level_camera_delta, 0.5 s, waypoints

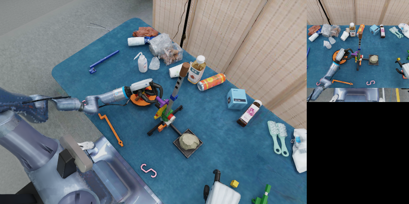R 203 680 41, -7 76 65, 38 -58 72, 52, tips -10 90 125, -22 133 145, -24 79 88, -41 80 80, -57 82 66. L 26 672 362, 70 7 -71, 65 -47 59, 14, tips -1 99 115, 19 113 146, 19 78 80, 37 82 73, 54 83 64. Camera 850, 0 89 46, 100 0 0

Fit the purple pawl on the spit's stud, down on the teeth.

R500500500500500500497t500500500i500500500r500500500 L500501497508501491486t500500500i500500500
